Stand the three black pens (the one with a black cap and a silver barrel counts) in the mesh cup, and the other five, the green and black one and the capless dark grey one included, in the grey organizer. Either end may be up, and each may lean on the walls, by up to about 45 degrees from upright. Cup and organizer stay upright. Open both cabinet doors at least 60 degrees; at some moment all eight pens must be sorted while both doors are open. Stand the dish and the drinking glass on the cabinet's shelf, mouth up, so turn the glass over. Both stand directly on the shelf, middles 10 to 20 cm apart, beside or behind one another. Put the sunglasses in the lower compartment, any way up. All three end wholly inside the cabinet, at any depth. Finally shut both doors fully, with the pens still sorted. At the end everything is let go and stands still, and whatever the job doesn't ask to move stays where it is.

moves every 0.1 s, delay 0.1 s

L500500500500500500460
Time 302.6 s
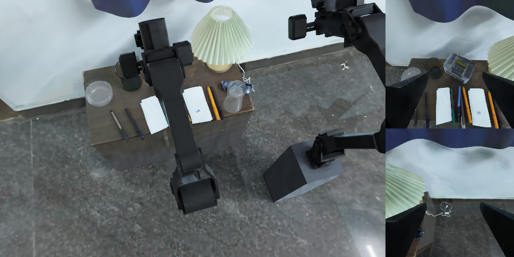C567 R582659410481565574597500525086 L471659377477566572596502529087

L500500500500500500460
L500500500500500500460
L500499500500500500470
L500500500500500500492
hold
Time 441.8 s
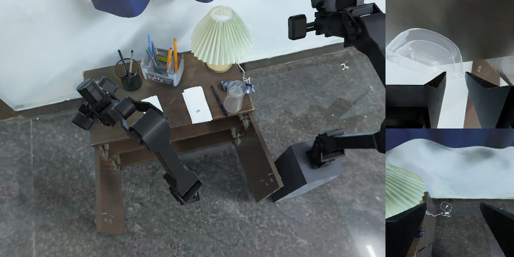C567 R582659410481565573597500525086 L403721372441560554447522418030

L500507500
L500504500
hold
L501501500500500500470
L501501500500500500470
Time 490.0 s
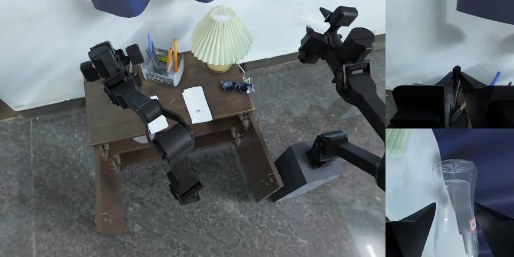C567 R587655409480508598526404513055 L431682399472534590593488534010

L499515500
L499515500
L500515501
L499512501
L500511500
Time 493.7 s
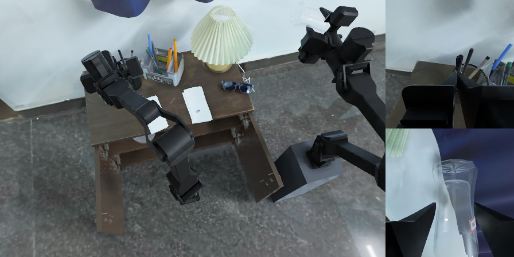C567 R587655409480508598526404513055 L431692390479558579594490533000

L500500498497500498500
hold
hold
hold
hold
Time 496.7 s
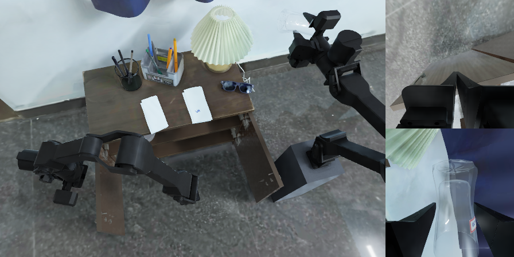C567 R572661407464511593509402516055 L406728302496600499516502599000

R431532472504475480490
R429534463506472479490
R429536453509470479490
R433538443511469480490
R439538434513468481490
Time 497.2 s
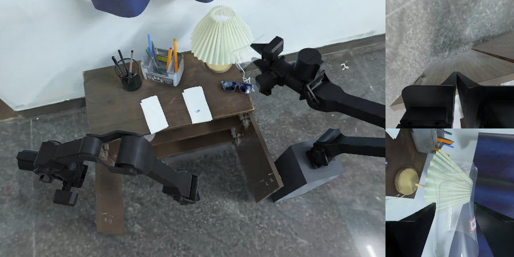C567 R540676389432520570473404501055 L406728302496600499516502599000

R449536430514469482490
R458534427515469484490
R467532427515470486490
R477530432515473489490
R485525440513476492490
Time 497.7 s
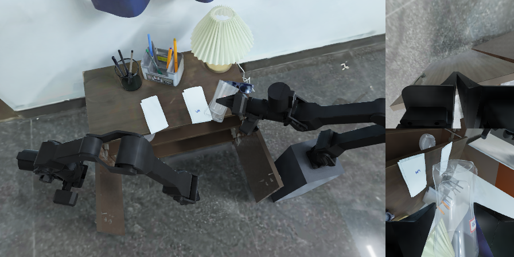C567 R517694351409530529459420455055 L406728302496600499516502599000

R492521451511481493490
R496515463509486495490
R499509477505491498490
R500504492502497499490
R500502499
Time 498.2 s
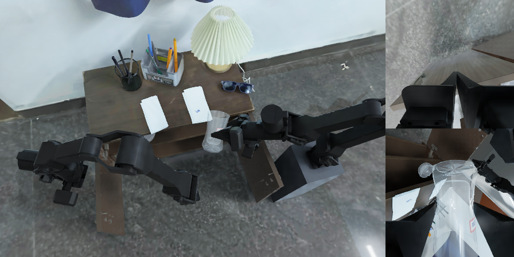C567 R514701335407534512466429438055 L406728302496600499516502599000

hold
hold
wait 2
R499504499500499499490
R496512496501499496490
R494524492501499493490
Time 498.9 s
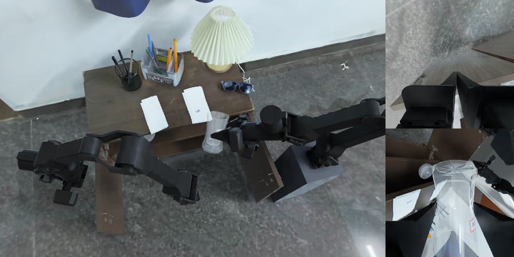C567 R514703335408536512465430438055 L406728302496600499516502599000

R492535488502498490490
R494546485503497487490
R495552482504496485490
R499557480505496484490
R503558481506496485490
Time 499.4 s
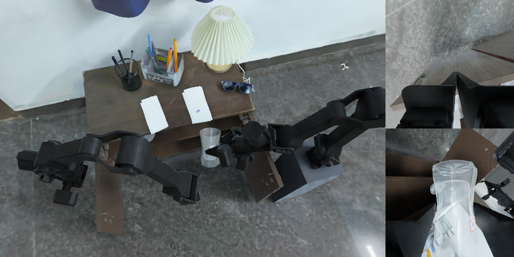C567 R512723328416553510455441433055 L406728302496600499516502599000

R508557482507496486490
R511552485507496487490
R512544488506496488490
R511534492505497491490
R507520495503498495490
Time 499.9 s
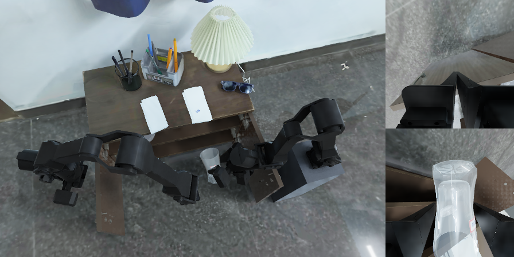C567 R517749320431571511449462423055 L406728302496600499516502599000

R502508498
hold
hold
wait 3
R493499503502500501490
R475498513506500506490
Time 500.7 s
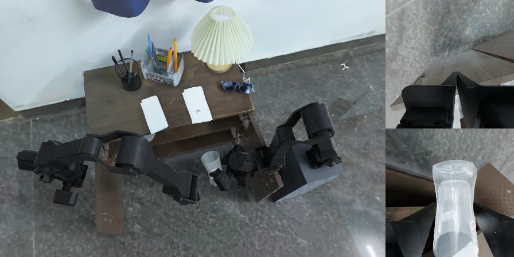C567 R517751320431572511449463422055 L406728302496600499516502599000

R452497529512501511490
R436495546518503515490
R433496561523505516490
R439498572526507515490
R452500576527508513490
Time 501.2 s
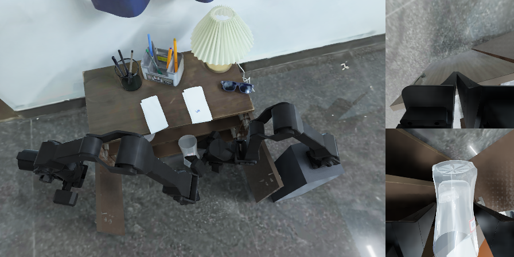C567 R489751344419547534452478415055 L406728302496600499516502599000

R467501572525509510490
R481501558520509507490
R490501536512506504490
R497501514505502501490
R499499503
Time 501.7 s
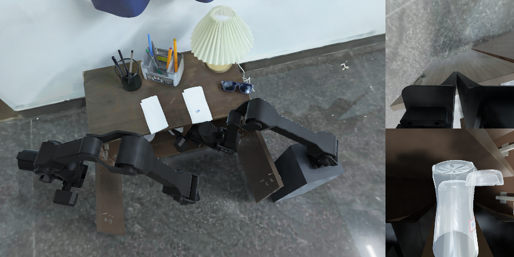C567 R480752368420526554444498417055 L406728302496600499516502599000

hold
hold
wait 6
R500502500
R499503500
R500505500
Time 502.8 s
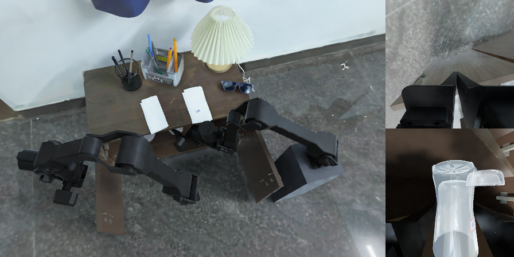C567 R479753368420526553444498417055 L406728302496600499516502599000

R500504501
R500504500
R500505500
R500505500
R499503500
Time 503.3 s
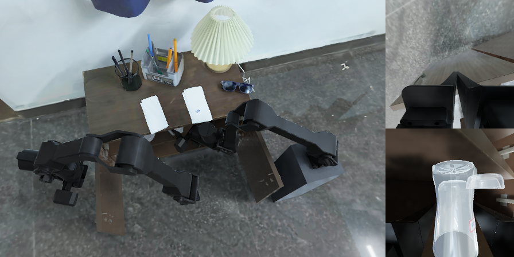C567 R480755368420526553444498417055 L406728302496600499516502599000

R499503500
R499503501
R500503500
R501503500
R501503500
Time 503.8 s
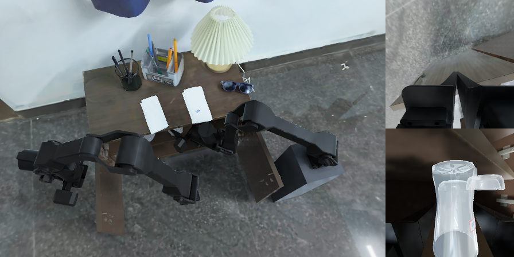C567 R479755368419525554444497417055 L406728302496600499516502599000

R501503500
hold
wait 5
R500500500500500500525
R500501499500500500525
R500501500500500500524
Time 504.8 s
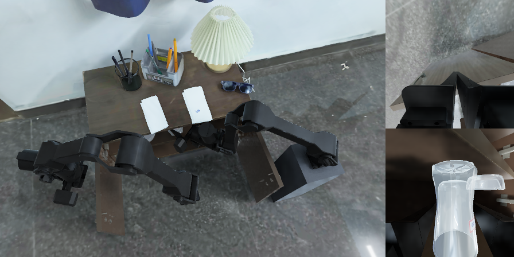C567 R479757368420526553444498417075 L406728302496600499516502599000

hold
R499497500
hold
hold
hold
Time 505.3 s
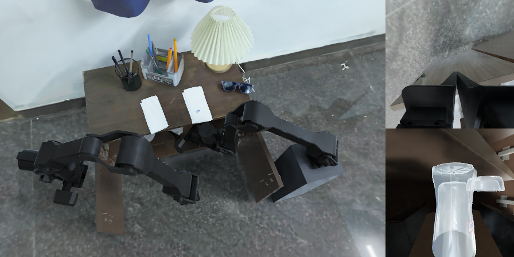C567 R479756368420526554444497417080 L406728302496600499516502599000

R505500497495501499500
R509500494491502498500
R511499492488502498500
R511498492487503498500
R510498491486503498500
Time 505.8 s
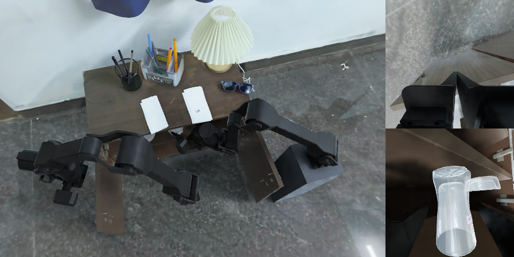C567 R483756366422534552442489420080 L406728302496600499516502599000

R510498491487504498500
R510498490487504498500
R510498491487504498500
R510498491487505498500
R510498490487505498500
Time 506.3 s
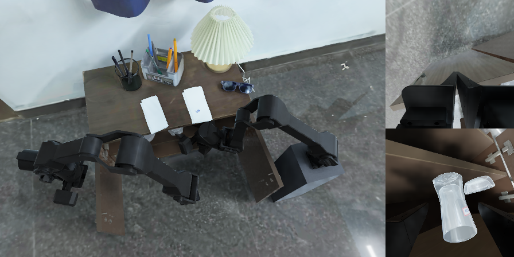C567 R488755361428549548434473430080 L406728302497600499516502599000

R509497489487506498500
R509497490487507498500
R509497490487507498500
R509497490487507498500
R509497489488507498485
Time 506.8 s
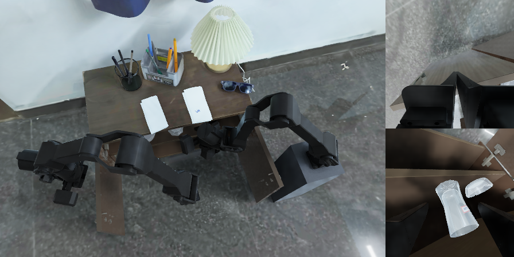C567 R493754356434561545426462444080 L406728302497600499516502599000

R509498489488508498485
R509497490488508498500
R509497489488508497507
R509497490489509497500
R508497489489510497500
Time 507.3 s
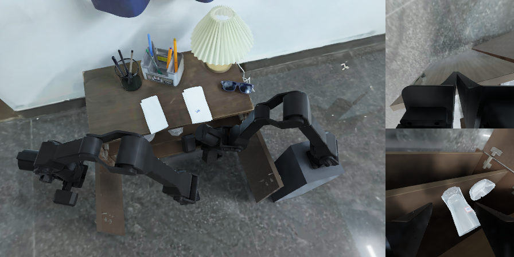C567 R498752350445573539417456466066 L406728302497600499516502599000

R507496489490510498500
R508496489490510497500
R508496488490510497500
R508497489491510497500
R504498493495507499500
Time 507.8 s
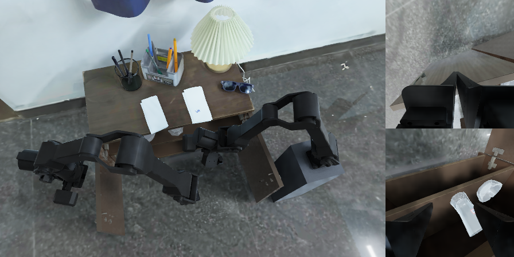C567 R502751345455582536411457489066 L406728302497600499516502599000

R503498494495506499500
R504497493494507498500
R504497493494507498500
R504497493496507498500
R504498494496506498500
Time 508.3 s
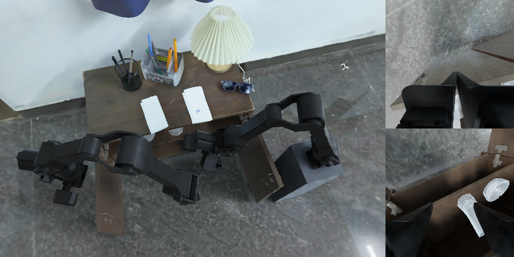C567 R504750342462586534409459502066 L406728302497600499516502599000

R504498494496506498500
R504498495497505499500
R503498495497505499500
R503498495497505499500
R502498496498505499500
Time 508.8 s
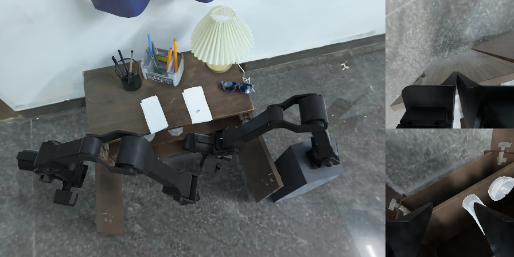C567 R506749339468589532408462513066 L406728302497600499516502599000

R502498496498504499500
R502498496498504499500
R502499497498504499500
R501498497498504499500
R502499496498504499500
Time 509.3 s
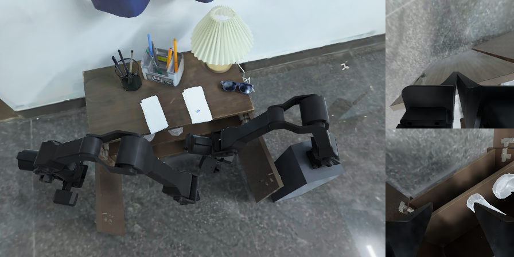C567 R507748337472591532409465521066 L406728302496600499516502599000

R502499496498504499500
R503499496498504499500
R502498496498504499500
R502499496498504498500
R501499497
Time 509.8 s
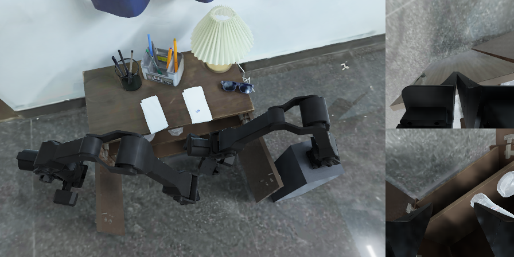C567 R509748336476592531409467527066 L406728302496600499516502599000

hold
hold
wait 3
R502498502499502500500
R510495507497507500500
R521488514495513499500
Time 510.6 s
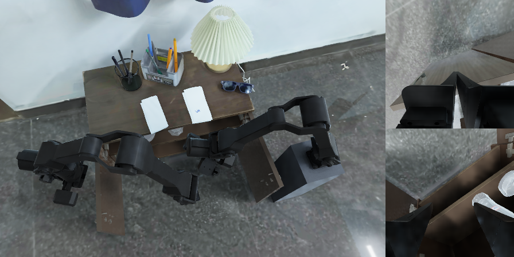C567 R510747336478593530411469532066 L406728302496600499516502599000

R532483520492520499500
R543479522490526498500
R553478522488531498500
R562477518487536498500
R567477513486539498500
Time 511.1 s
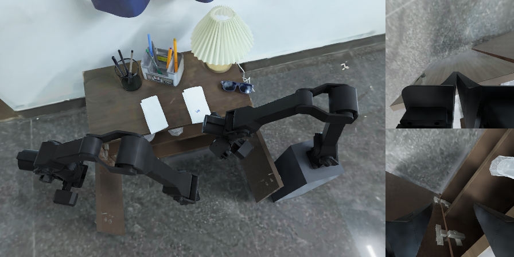C567 R529737345491597522431478569066 L406728302496600499516502599000

R571479506486541497500
R572481499486542496500
R570484491487543496500
R565487484488543496500
R557491479489540496500
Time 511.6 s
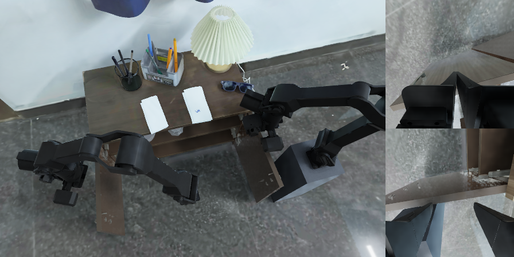C567 R564727344505600500496500600066 L406728302496600499516502599000

R549493476489536496500
R540496476491532496500
R530497478492526496500
R521499483494520497500
R513500490497512498500
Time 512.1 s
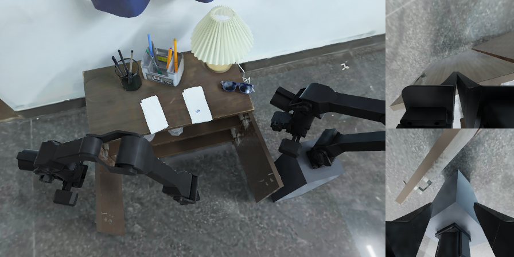C567 R585724332507598479553514584066 L406728302496600499516502599000

R505500496499505500500
hold
hold
hold
hold
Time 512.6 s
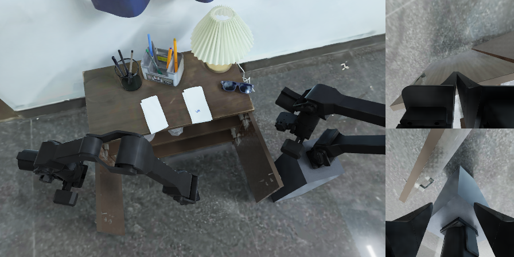C567 R586724331506597478557515581066 L406728302496600499516502599000

R499500500
R498500501500502499500
R496499503501506500500
R494499505501509501500
R492499507501512501500
R490498508501514500500
R488498509501517500500
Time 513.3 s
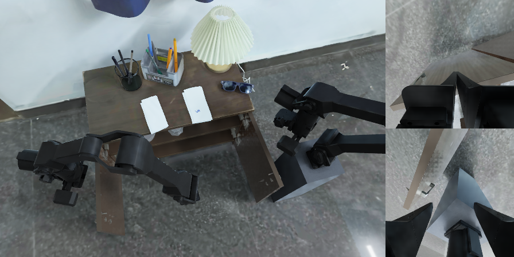C567 R584723333503598479567514573066 L406728302496600499516502599000

R486497510501519501500
R486497512501521502500
R485497513500523502500
R483497515500525501500
R482497516500527501500
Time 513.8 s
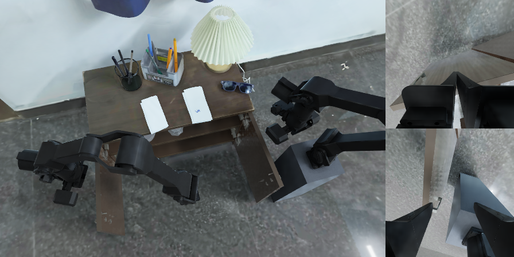C567 R576722339494598481590514541066 L406728302497600499516502599000

R482497518500528502500
R483497519498529502500
R482497520498530503500
R482496521498531503500
R482497522497531503500
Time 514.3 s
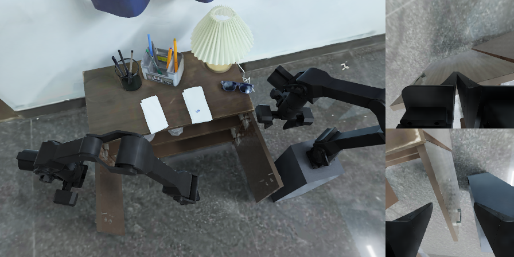C567 R567721349482597485598517492066 L406728302497600499516502599000

R482497523496531503500
R483497524496531503500
R483496525495531504500
R484496525495531504500
R485497525495531504500
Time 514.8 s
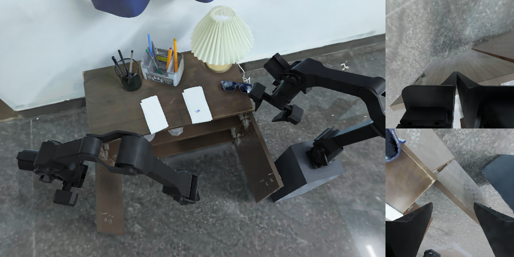C567 R560720360472595490582519446066 L406728302497600499516502599000

R486497525494530505500
R487498525493529505500
R488498525494527505500
R488497524494526505500
R490497523493525505500
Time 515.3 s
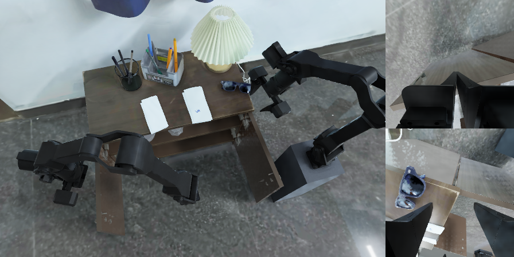C567 R553719373461592499540515410066 L406728302497600499516502599000

R491498522493523505500
R492498521494522505500
R492498520494521505500
R494499519495518505500
R495499516495516504500
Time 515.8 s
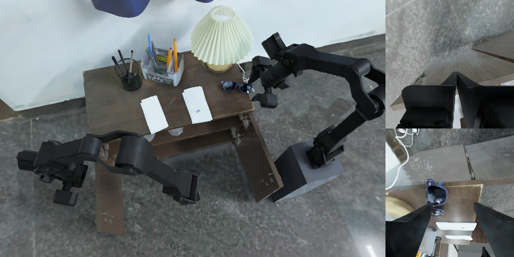C567 R549718384455589505502507400066 L406728302497600499516502599000

R496499515495514504500
R496499513496512503500
R497499510497509503500
R498499506498506502500
R499500504499504501500
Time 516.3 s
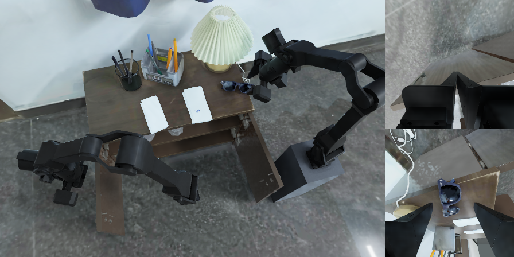C567 R548718389452587508483500401066 L406728302497600499516502599000

R499500502
hold
hold
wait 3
R500505501500498500500
R501511500500497499500
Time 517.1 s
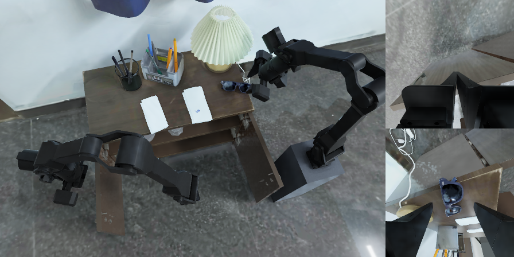C567 R547718390452587509482500402066 L406728302497600499516502599000

R501513500
R500512500
R500508500
R500507500
R500509500
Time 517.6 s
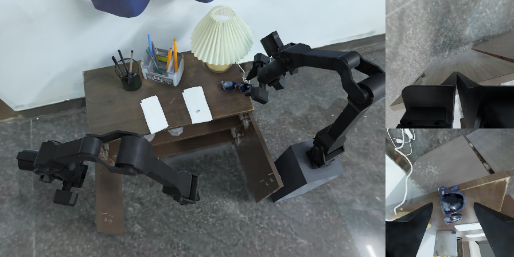C567 R548723390452587508484500401066 L406728302497600499516502599000

R500508500
R500505500
R500505500
R501505499
R500505499
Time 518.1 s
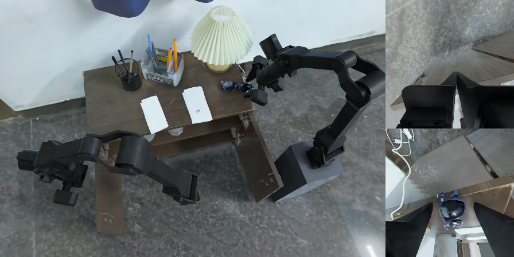C567 R548726390452587508484500401066 L406728302497600499516502599000

R500503500
hold
R500500500500500500494
R500500500500499500494
R500501500500500499488
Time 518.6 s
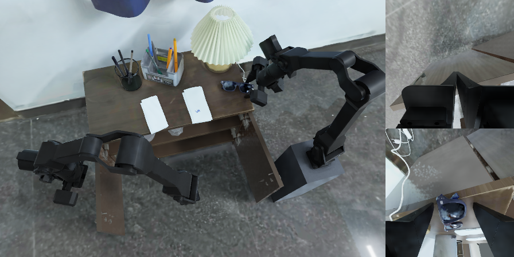C567 R547727390452587508484500401056 L406728302497600499516502599000

R500500500500500500488
R501500499500500500494
R501500500500500500488
R500500500500500500488
R500501500500500500488
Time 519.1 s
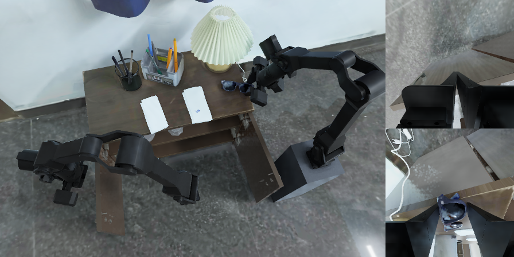C567 R548727390452587508484500401039 L406728302497600499516502599000

R500501500500500500488
R500500500500500500494
R500500500500500500494
R500498500500500500494
R500495500500500500504
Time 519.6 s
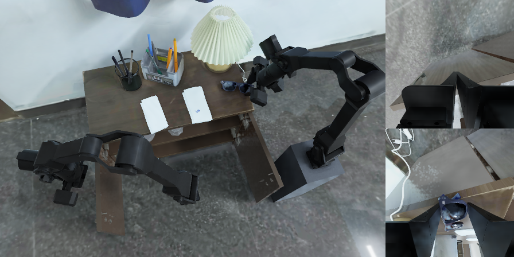C567 R548727390452587508484500401037 L406728302497600499516502599000

R500491500
R500487500
R500485500
R500485500
R499491501
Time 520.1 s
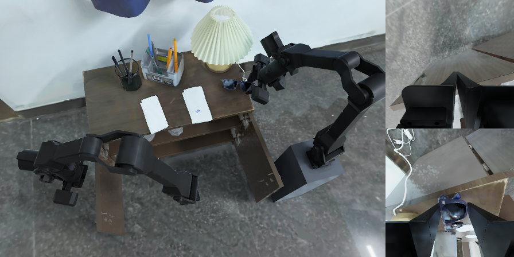C567 R548722390453588507484500401037 L406728302497600499516502599000

R499496501
hold
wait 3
R497499496
R488499482501497499500
R479499463501494499500
